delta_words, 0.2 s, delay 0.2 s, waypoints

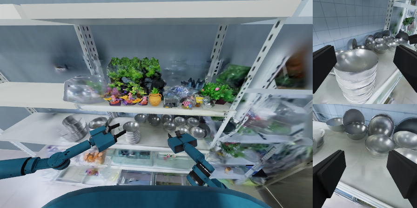R 115 559 421, -28 47 84, 95 1 32, 52. L -228 489 414, 70 14 70, 71 -1 -70, 72. Base. Camera 711, 0 58 81, 100 0 0

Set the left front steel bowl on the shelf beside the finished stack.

R up 1 away 1 tipaway 0 close 2 L up 1 tipaway 0 B506503499
